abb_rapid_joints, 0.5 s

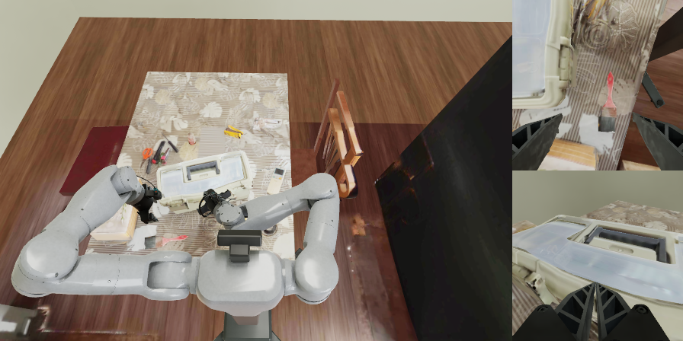R joints -7 -74 -18 -121 100 -3 -67, 366 168 194, 70 53 -47, 60 -80 0, 0. L joints -101 -41 115 -121 -53 16 -58, 267 344 228, 5 -17 -98, -97 -26 0, 77. Camera -165 -40 1253, 52 0 -86, 1 -100 0
T_ROB_R: MoveAbsJ [-7.2,-74.2,-17.8,-121.4,100.4,-3.2,-67.3], vmax, fine, tool0;
T_ROB_R: g_MoveTo 0.0;
T_ROB_L: MoveAbsJ [-101.2,-41.0,115.4,-121.0,-53.3,15.7,-58.0], vmax, fine, tool0;
T_ROB_L: g_MoveTo 77.3;

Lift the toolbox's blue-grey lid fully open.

T_ROB_R: MoveAbsJ [1.4,-73.5,-6.2,-115.0,113.2,7.5,-61.5], vmax, fine, tool0;
T_ROB_L: g_MoveTo 78.4;
